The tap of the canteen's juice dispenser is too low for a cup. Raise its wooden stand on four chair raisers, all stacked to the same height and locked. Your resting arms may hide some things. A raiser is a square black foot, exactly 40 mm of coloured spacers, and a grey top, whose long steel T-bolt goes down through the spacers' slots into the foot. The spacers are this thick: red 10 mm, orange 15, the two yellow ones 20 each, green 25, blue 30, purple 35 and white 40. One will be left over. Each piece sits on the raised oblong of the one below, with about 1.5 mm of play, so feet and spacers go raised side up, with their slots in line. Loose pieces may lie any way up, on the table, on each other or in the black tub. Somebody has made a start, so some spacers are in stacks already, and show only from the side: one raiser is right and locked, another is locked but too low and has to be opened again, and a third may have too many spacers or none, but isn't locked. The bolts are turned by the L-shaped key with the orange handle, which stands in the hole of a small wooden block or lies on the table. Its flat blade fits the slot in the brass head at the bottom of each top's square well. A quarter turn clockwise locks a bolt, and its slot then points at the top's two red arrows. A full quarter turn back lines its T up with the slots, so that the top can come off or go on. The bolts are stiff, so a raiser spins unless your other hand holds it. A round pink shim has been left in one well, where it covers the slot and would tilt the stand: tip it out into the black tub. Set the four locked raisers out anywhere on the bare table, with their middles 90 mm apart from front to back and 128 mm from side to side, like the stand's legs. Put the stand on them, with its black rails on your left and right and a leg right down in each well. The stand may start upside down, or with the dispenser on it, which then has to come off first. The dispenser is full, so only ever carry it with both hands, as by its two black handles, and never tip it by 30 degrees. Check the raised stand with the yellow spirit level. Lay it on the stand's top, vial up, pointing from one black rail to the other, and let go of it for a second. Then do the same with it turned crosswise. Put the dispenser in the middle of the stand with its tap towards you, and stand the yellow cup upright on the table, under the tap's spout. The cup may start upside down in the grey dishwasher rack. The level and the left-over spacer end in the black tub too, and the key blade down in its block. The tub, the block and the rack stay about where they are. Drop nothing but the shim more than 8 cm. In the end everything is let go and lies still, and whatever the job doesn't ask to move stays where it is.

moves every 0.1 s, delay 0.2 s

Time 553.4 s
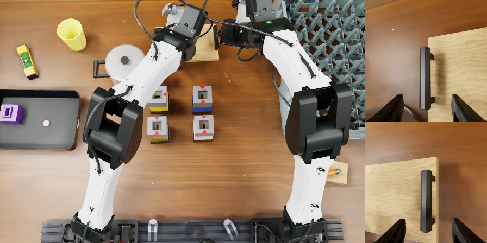C572 R527699383463580548592538507043 L481698378466573559592538506043

R493512503499499500500 L494512504499499500500
R486525506 L487525509
R483531510 L485530514
R483532510 L485531513
R482519510 L492526509497502500500
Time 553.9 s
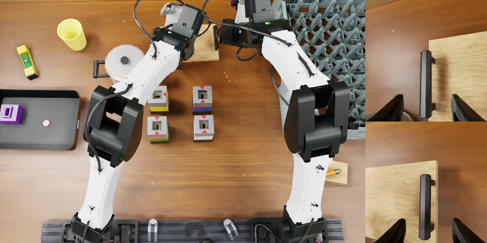C572 R527704385463580548592538507043 L478702381465572560592537508043

R482504513503500501500 L499517509499503499500
R486497512504501501500 L502508508500503498500
R488494510503500501500 L503503506501502498500
R488494507 L503501505
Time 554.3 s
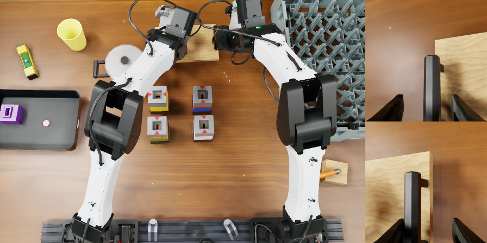C572 R525711386464581547592538506043 L475709384464573558592539507043

R488494506 L503499505
R488495504 L503499504
R488495504 L503499504
R488496504 L503500503
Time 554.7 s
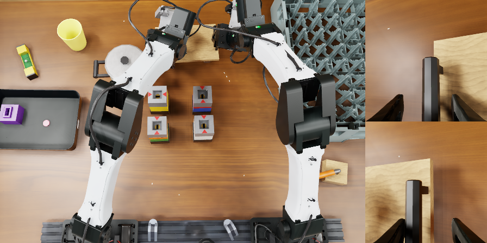C572 R525710387464580548592538506043 L475709384465573558592539507043

R490497502 L502500502
R494499500
hold
hold
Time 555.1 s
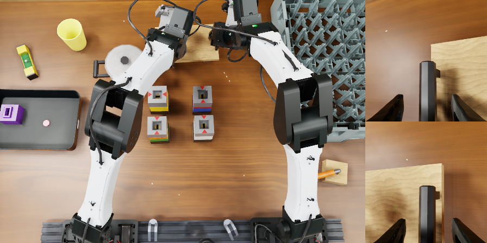C572 R521709388463579548592539508043 L476709385466573559593537506043

hold
R501499501500500500460 L500500500500500500460
R501499501500500500460 L500500500500500500460
R501500501500500500480 L500500500500500500479
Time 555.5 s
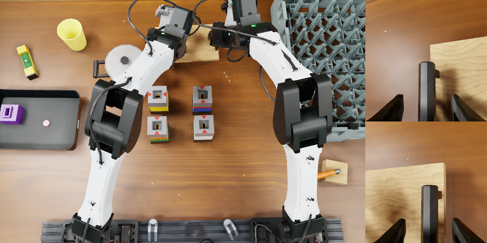C572 R521709388463580548592539507020 L476709385467573559593537506021

R501500500501500500487 L500500500500500500486
R501500500500500500487 L500499500500500500486
R501500500500500500487 L500499500500500500486
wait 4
R500489502502500500490 L501489502501500500490
R500479504503500500490 L502479503502500499490
R499467506504500501490 L502467505504500499490
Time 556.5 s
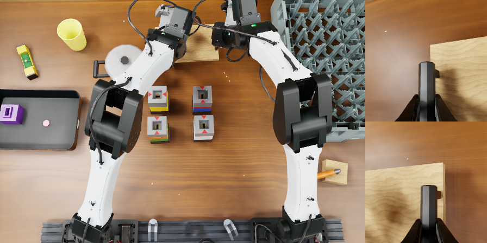C572 R522710388463580548592538507014 L476709385466573559593537506014

R498455508506500501490 L503457507506500498490
R498440509507500501490 L504442507507500498490
R498426508508500501490 L504428506508500497490
R498414504508500502490 L503416502508500497490
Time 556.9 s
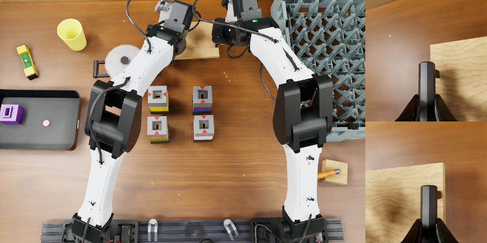C572 R521704389464580547592538506014 L476703386467574558593537505014

R498408498508499502490 L502409496507500498490
R499422478504499501490 L499420477504500500490
R501436461501499500490 L497434461501500501490
R501462439499499499490 L494460440499500502490
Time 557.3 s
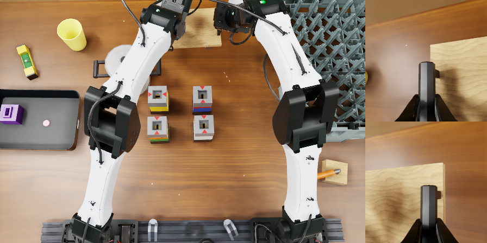C572 R521685388464580547592538506014 L475684385467574558593537505015

R501480425499499499490 L492478427500501502490
R499487424502499499490 L491485427
R498487430503499499490 L491485431504501502490
R498485434505499499490 L492484436505501501490
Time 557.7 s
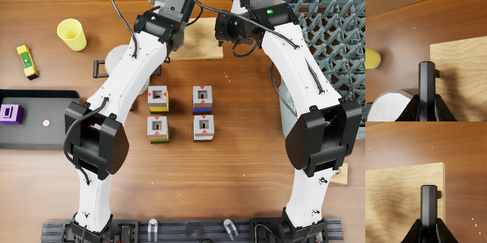C572 R521680364465583544592538502014 L475679363468577555593537501015

R497486434505498499490 L492484436505501501490
R497488434505499500490 L492486435505501501490
R497490434505498499490 L492489435504501501490
R498496436504498499490 L491495437503500501490
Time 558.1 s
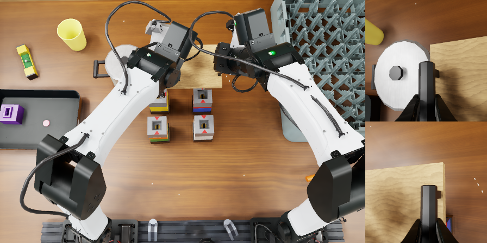C572 R520679346465582546592539501014 L474678345469576557593537501015

R499502439503499499490 L491501439503500502490
R499511459502499498490 L492510458502499502490
R500517478 L492516475502498502490
R500513494503499499490 L495512491503497501490
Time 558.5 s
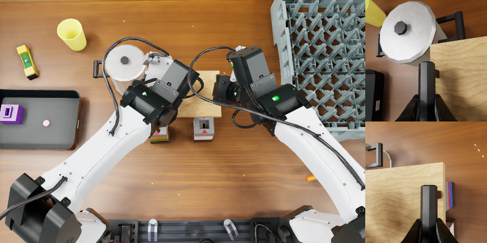C572 R519680327466581547592539500014 L474679327470576558593537499015

R499506499504499499490 L498506496504498500490
R500500500503499499490 L498501497504498500490
R501500498 L499501496
R500500496 L498501494
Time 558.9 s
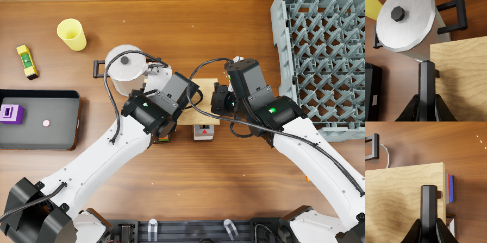C572 R519683327465580548592539501014 L473682327469575559593538501015

R500500496 L498501494
R500501496 L498502494
R500500497 L498502494
R500500497 L498500495
R500497498 L498497497
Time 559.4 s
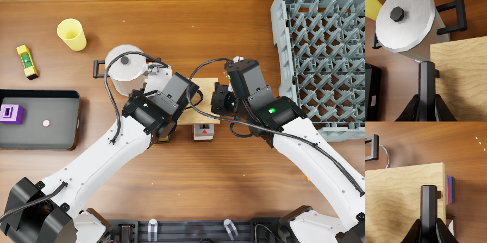C572 R519684327466581548592538502014 L473683326469575559593537502015

R500497499 L498496498
R500497499 L498495499
R500498499 L499496500
L499498500
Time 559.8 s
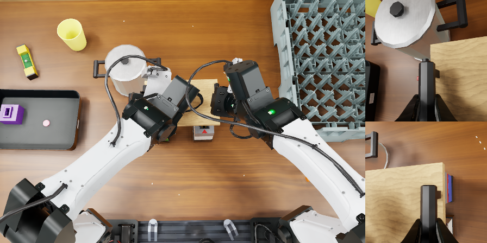C572 R519683327466580549593538503014 L473683325469574559593537503015

hold
hold
R500502497501500501490 L496501498501501500490
R499504494503501503490 L493503496503501499490
R499505496 L495504498501501499490
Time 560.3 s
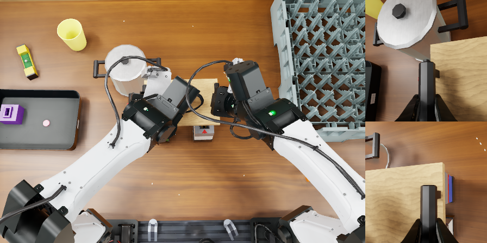C572 R519683327465580549592538504014 L473682325469573560593537503015

R500504500500501501490 L499505501
R501504503498501499490 L501507503497501500490
R501506504 L501509503496501500490
R501508504498501498490 L501511503496500501490
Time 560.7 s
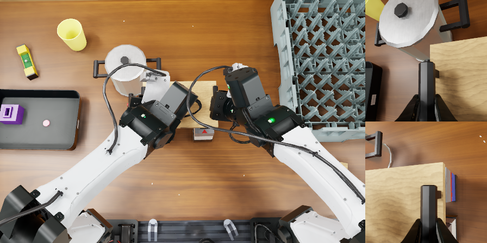C572 R518684325464578551592540504014 L472683324469572562593537503015

R501510504497501498490 L501513503496501501490
R501512503497501498490 L501514503495501501490
R501512503497500498490 L500515503495500502490
R501512503497500498490 L501514503495501501490
R501511503498500498490 L501514503496501501490
R501509503 L501512503496501501490
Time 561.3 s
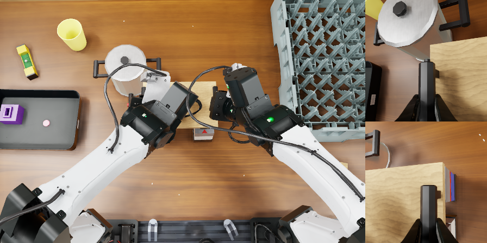C572 R518686325465579550592539503014 L472684324468572562592538503015

R501509503 L501512502496501501490
R500509503 L501511502496500501490
R501509503 L501511502496500501490
R501507502 L501509502496501500490
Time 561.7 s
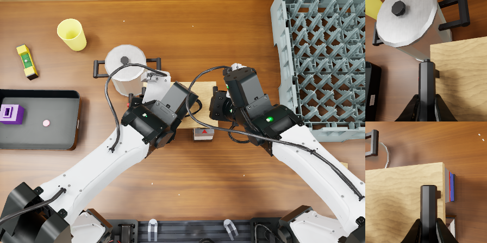C572 R518686326465579550592539503014 L472685325468572561592538503015

R501502502 L501505501
L501501501
hold
hold
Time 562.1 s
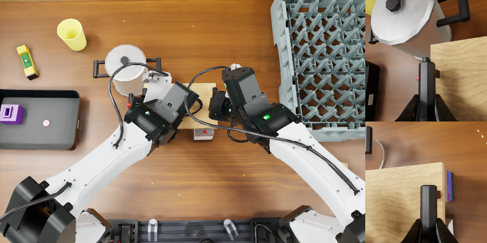C572 R518688326466581549592538502014 L472687325468573560592539502015

hold
R500502499 L500503500
R500506498500500500490 L500506499
R500505499 L501506499
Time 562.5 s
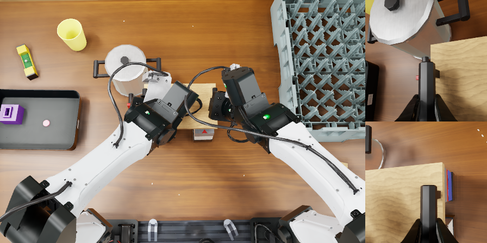C572 R518688326466581548592538502014 L472687325468574560592539501015

R501504500500500500490 L502506498500500499490
R501503500 L501505498
R500503499 L501505498
R500503499 L501505497
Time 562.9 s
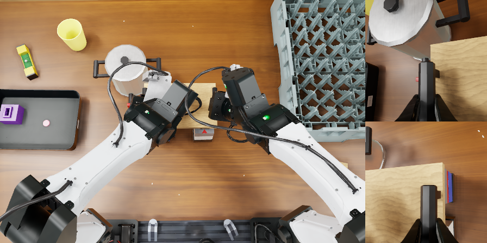C572 R518689326466580549592539502014 L472687326468573560592539501015

R501503499 L501505497
R501503499 L501505497
R501502498 L501504497
R501502498 L501504497
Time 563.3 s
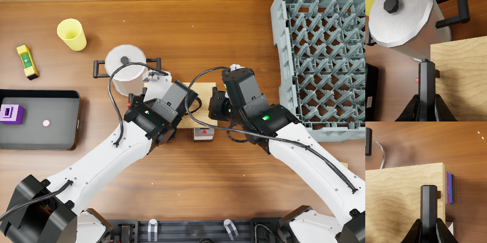C572 R518689327466580550592538502014 L472688326468573560592539502015

R501502498 L500504497
R500502498 L500504497
R500502498 L499503498
R501502499 L499503498
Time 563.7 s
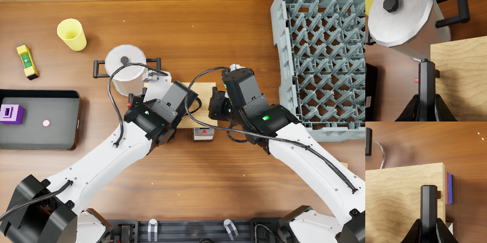C572 R518689327466580550592538503014 L472688326468573560592538502015

R501502499 L500503498
R501502499 L500502498
R500502498 L499502498
R500502499 L499502498
R501502499 L499502498
R501502499 L499502499
R501502499 L499502499
R501502499 L499502499
R501502499 L499502499
R500502499 L499502499
R500502499 L499502499
R501502499500500500531 L499502499500500500530
R501501499500500500531 L499502499500500500530
R500499500500500500522 L500499500500500500522
R497491505 L502497502
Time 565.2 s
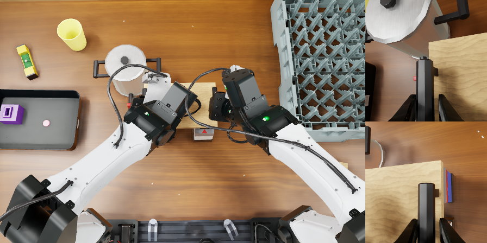C572 R519692325467581548593537502044 L471689325467573560592539502042

R497491505 L503498502
R497490505 L503498502
R497491505 L503498502
R497491505 L502498502
R501477500504499502500 L510484496502501497500
R506465493505499503500 L518471490504502496500
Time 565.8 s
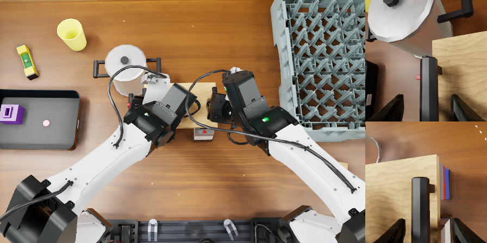C572 R519690325466581549593538502044 L472689325467574559592539502043

R508459488505499503500 L520464485505501496500
R509458487506499503500 L516458486507499496500
R508475489502499501500 L504459492509495497500
R508491490499499499500 L497463497510493497500
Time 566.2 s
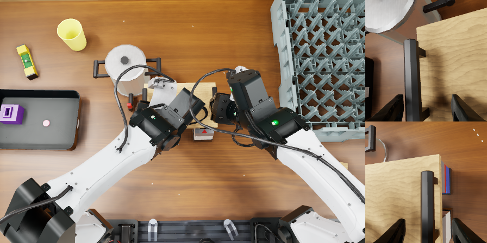C572 R521681322465579550592539503044 L477686318470577556592539495043

R505497495 L474461511509490496500
R503496498 L455455523509487494500
R501494500 L436448533507486493514
R501494500 L429447535505488494514
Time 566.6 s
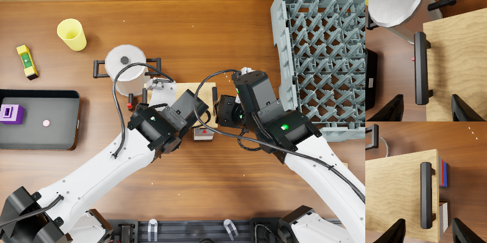C572 R522680319466581548592538502044 L469678320469578554594532508047

R501494500 L429452534501492495507
R501495500 L432457532498495495500
R501496500 L434462531497497495500
R501498500 L436469531495498495500
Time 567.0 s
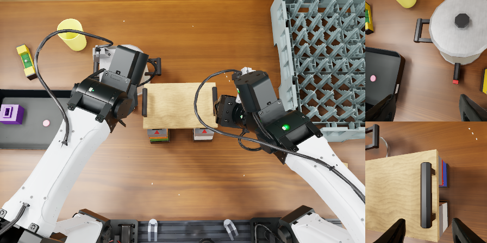C572 R523679319465580549592538503044 L447666330469581549595523522057

L436487527492499495500
L437500525492499494500
L442525520491499493500
L448542518492499493500
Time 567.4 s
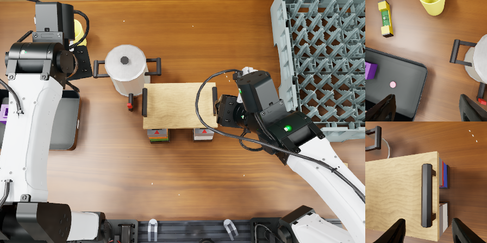C572 R523679319465580549592538503044 L425663339473588539594516529057

L450546522495498494500
L449544525497497495500
L446542526498496496500
L444537529500496497500
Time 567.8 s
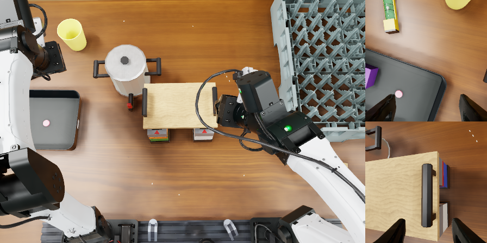C572 R523679319465580549592538503044 L407680345482594529594508533057

L443535529501496498500
L443535529500495498500
L450531524500496499500
L456526520499497499500
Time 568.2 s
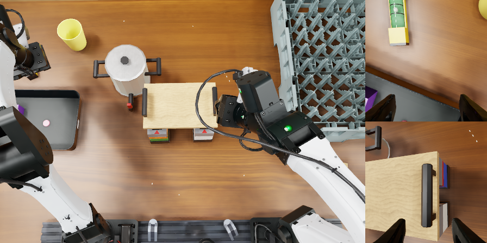C572 R523679319465580549592538503044 L390697354487596526592501540057

L470513511499498500500
L479503506500499501500
L487496502
L489492502500500503500
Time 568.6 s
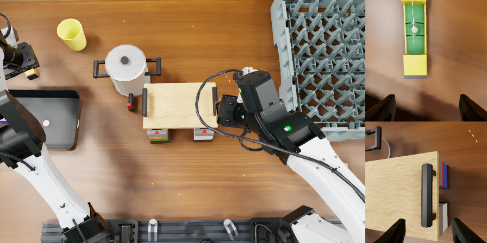C572 R523679319465580549592538503044 L381706357492597524590497544057

L489494501500500504500
L489496500500500504500
L489497500500500504500
L489497499500500504500
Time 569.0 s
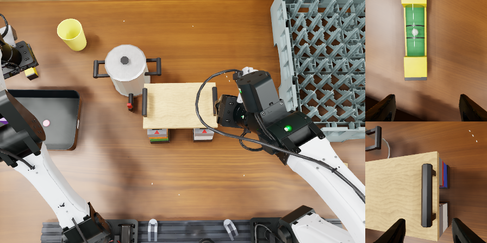C572 R523679319465580549592538503044 L381705358493597525590496543057

L490496500500500504500
L492497500499500504500
L495497500499500503500
L497500499
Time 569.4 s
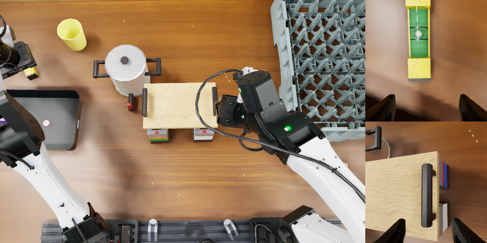C572 R523679319465580549592538503044 L379705358491596525590497543057

L500501498
L501501498
hold
hold
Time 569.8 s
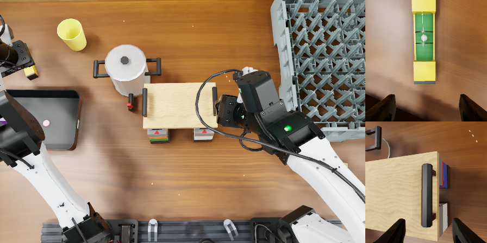C572 R523679319465580549592538503044 L378704358489596524590499543057

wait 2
L500519499499499499500
L500538498497498498500
L499549500497498498500
L498553499496498497500
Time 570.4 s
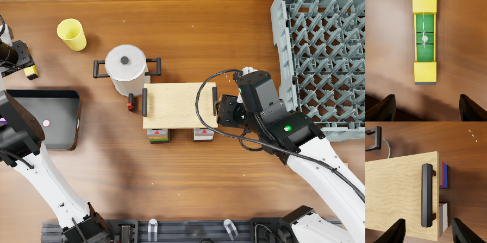C572 R523679319465580549592538503044 L377708360488596526590499543057

L497539502498498498500
L496525504500498499500
L496513503
L497507503
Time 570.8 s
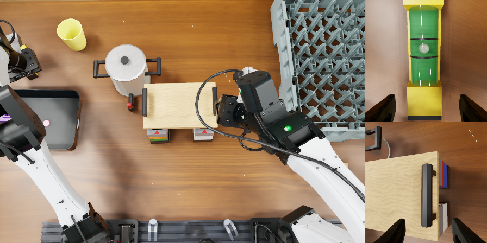C572 R523679319465580549592538503044 L376720361490597523590499543057

L497502503
L496500503502498501500
L497499503502498501500
L497499502
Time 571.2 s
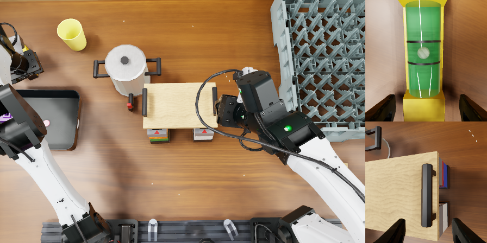C572 R523679319465580549592538503044 L376722361490597523590499543057

L498500501
hold
hold
hold
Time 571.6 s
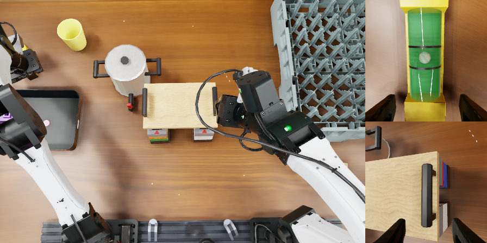C572 R523679319465580549592538503044 L376721362489596524590499544057

hold
hold
hold
hold
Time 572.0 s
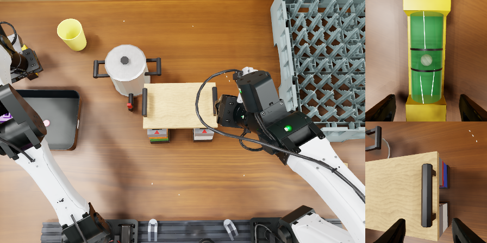C572 R523679319465580549592538503044 L375721362489596524589499545057

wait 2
L501501498500500499461
L501500499500500499461
L501499499500500500481
L501499500500501500490
L501499500500501500490
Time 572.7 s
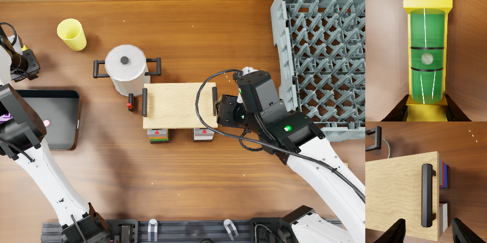C572 R523679319465580549592538503044 L375722362489596524589499545029

L501499500500501500490
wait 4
R501481493502499501500 L499481502502500501490
R503462486504499502500 L497463505504500502490
R503465486504499502500 L498444503506500503490
R503479488501499500500 L498425504509500504490
R501500492497499498500 L496403507516500509490
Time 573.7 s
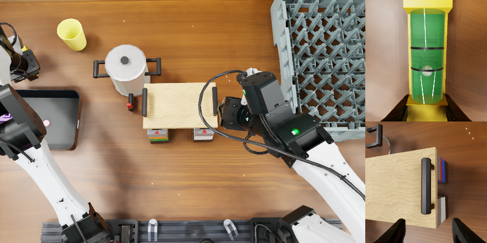C572 R525670316464578551592539504044 L377720359491597521589499545029

R498506496497499498500 L494387510521500512490
R496503500 L494380510524500514490
R496503500 L496386508524500513490
R496503500 L497397506522500512490
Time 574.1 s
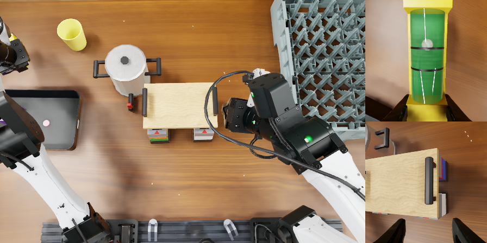C572 R526669314465579549592539503044 L376690360481591537589500545029

R496503499 L499401504521500511490
R496503499 L506406501519502511490
R497503499 L513407495518504511490
R499502500 L536424486514514511490
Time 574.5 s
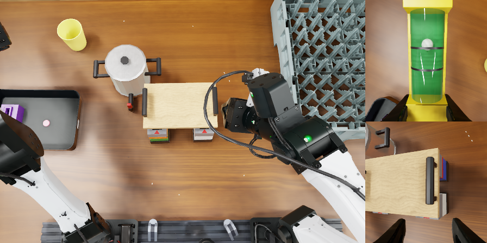C572 R525670313465580549592538504044 L376668360474583550589501545029

L555442480511524512490
L572466479507533513490
L578480484504538513490
L578487486503540513490
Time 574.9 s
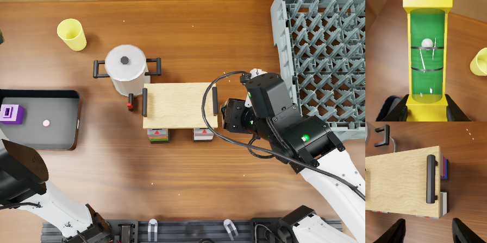C572 R525670313465580548592538504044 L390654353477575562596508527029

L576486487504541513490
L576482486505541513490
L576480485506541513490
L577480484506541513490
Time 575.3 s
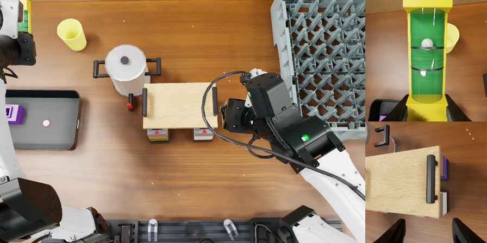C572 R525670313465580548592538504044 L413655347494575566598518489029

L577483482506541513490
L577485481505541513490
L577486480505541512490
L576486480505540511490
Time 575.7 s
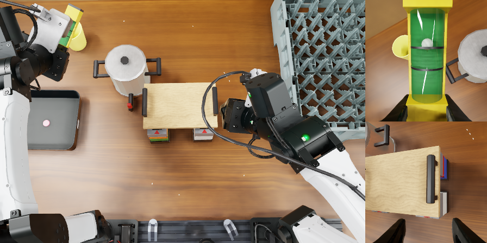C572 R525670313465580548592538504044 L434653342509574566585528456029

L576486479505540511490
L575487478505539511490
L574486478505539511490
L572487480505538510490
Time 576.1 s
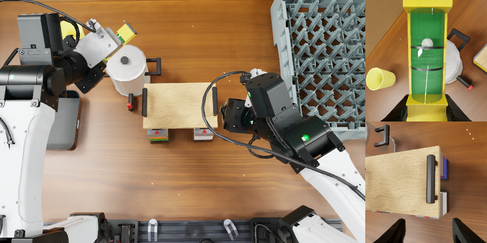C572 R525670313465580548592538504044 L461654335528579555553535423029

L571486483505537510490
L561509487497532510490
L551532489489528512490
L527555494481517512490
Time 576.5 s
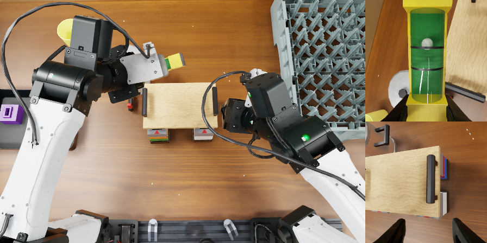C572 R525670313465580548592538504044 L480656328537583542520536409029

L512565499478509511490
L503556501480504509490
L503549499482503507490
L504531499488503504490
